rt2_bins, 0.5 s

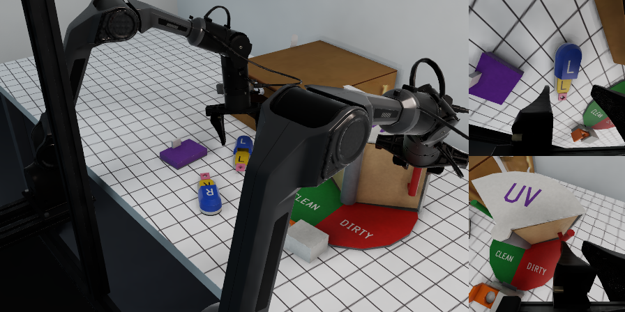R 493 -196 150, 57 30 -76, 46 -89 -1, 29. L 389 189 62, 0 -13 -99, 73 -68 9, 72. Camera -207 -587 626, 51 68 -53, 80 -60 0

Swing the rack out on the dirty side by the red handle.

0 130 129 127 128 128 128 179 128 127 125 128 127 128 75
